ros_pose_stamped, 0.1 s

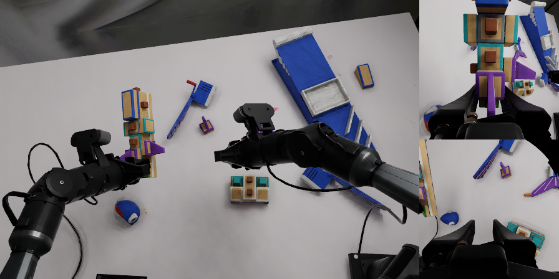R 263 -2 175, 29 58 -77, 20 -82 -54, 28. L 259 201 185, 47 -45 -76, -16 -89 42, 31. Camera -4 -1 843, 42 6 -91, -8 -99 -10
right_pose: {position: {x: 0.2632, y: -0.0019, z: 0.1746}, orientation: {x: -0.938, y: -0.054, z: -0.171, w: 0.297}}
right_gripper: {position: 0.0275}
left_pose: {position: {x: 0.2594, y: 0.2009, z: 0.1846}, orientation: {x: 0.939, y: -0.025, z: 0.254, w: 0.232}}
left_gripper: {position: 0.0312}

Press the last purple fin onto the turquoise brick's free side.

right_pose: {position: {x: 0.2881, y: 0.0103, z: 0.1621}, orientation: {x: -0.943, y: -0.084, z: -0.193, w: 0.258}}
right_gripper: {position: 0.0279}
left_pose: {position: {x: 0.2748, y: 0.2351, z: 0.1792}, orientation: {x: 0.947, y: 0.021, z: 0.251, w: 0.201}}
left_gripper: {position: 0.0000}
